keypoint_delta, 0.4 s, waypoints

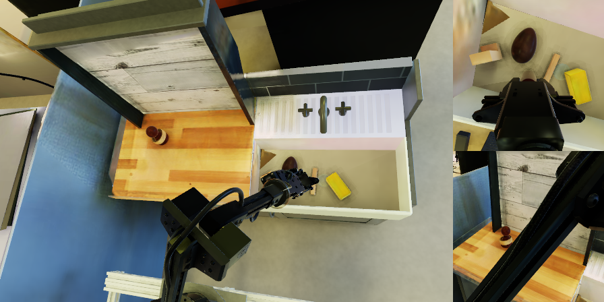R -53 728 147, -3 98 21, 98 0 18, 26. Camera 792, -29 91 31, 95 30 0

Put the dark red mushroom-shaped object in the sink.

R501509500488501499514501502
